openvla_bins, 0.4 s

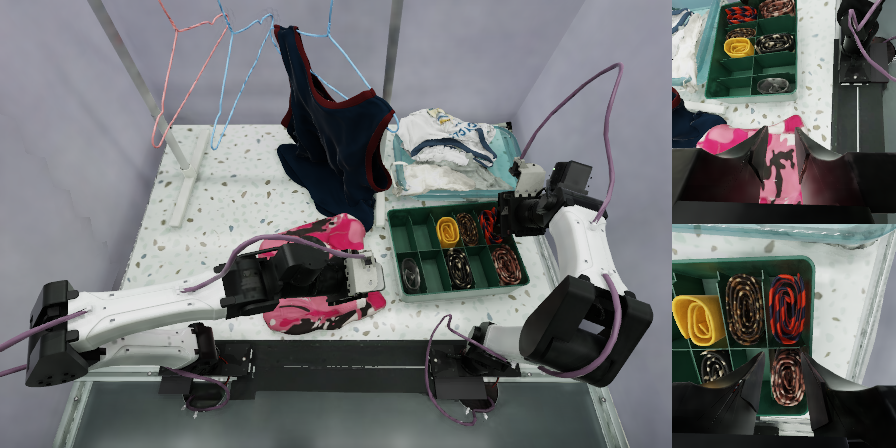R 409 8 824, -5 -4 100, 100 -7 5, 42. L 60 111 669, 88 4 48, 12 95 -30, 30. Camera 854, 0 -48 -87

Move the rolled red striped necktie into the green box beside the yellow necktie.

128 131 133 128 127 128 120 108 127 124 128 127 128 88
